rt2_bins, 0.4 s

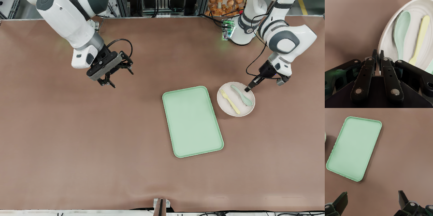R 480 -147 307, 17 37 -91, 53 -82 -23, 86. L 415 474 78, 33 -39 -86, 54 -67 51, 5. Camera 828 27 937, -34 -2 -94, 0 100 -2

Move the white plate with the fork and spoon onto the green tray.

0 128 128 128 128 128 128 0 140 93 129 128 129 138 255
